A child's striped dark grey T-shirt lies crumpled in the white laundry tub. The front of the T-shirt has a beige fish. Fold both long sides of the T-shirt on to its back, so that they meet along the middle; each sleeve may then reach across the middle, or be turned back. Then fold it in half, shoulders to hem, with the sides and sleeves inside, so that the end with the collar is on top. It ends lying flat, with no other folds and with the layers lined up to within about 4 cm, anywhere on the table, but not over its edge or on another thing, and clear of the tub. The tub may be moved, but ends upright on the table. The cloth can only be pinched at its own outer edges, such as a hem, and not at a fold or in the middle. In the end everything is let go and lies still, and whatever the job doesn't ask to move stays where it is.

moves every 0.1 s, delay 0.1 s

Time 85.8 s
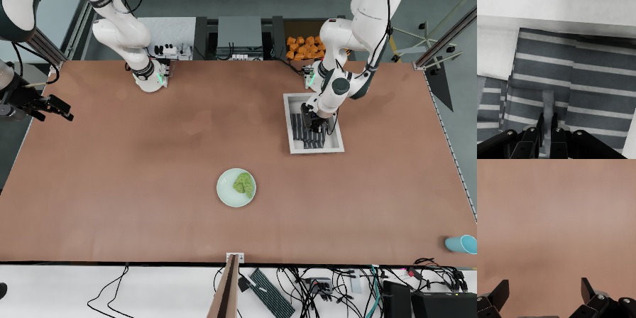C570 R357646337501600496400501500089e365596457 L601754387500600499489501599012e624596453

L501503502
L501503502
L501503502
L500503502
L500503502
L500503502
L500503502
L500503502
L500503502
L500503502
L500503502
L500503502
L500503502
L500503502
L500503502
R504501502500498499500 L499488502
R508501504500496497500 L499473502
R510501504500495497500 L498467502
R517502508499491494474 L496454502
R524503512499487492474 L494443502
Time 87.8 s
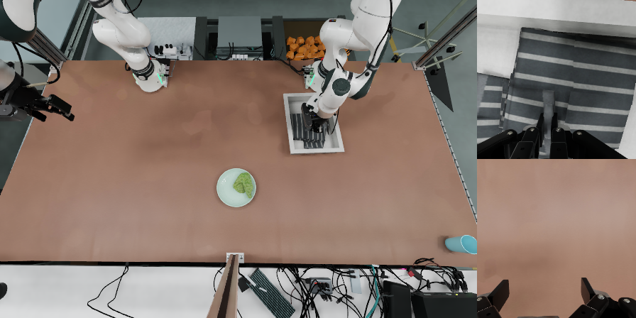C570 R358646337502600496400502498089e365596457 L602752386501600501489499599012e624596456

R527503514498486491474 L492439503498501501490
R530502518498484490490 L490435504498501502490
R533501520497484489500 L488435505498501503490
R534501520496483489500 L485435506498501503490
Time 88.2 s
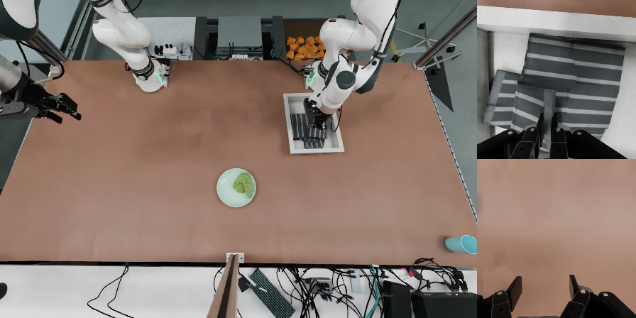C570 R365648339510599498402510485063e365596459 L602739385503600502490499599012e628595468

R534502521495483489500 L483436507498502503490
R532502520495483489500 L481438508499502504490
R531502519495484489500 L479438509499502504490
R529502518494485489500 L478438509499502504490
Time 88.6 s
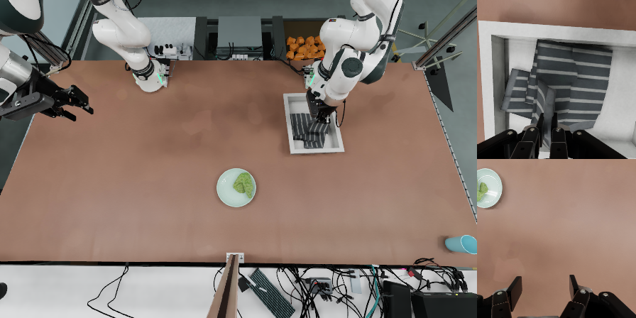C570 R374649344520598498407518469063e366595463 L600724385504600501490500600012e631596481

R528502517494486489500 L477439510499502504490
R527502517494486489500 L476439510500502504490
R527502518494486489500 L476439511500501505490
R527501517494486489500 L476440511500501505490
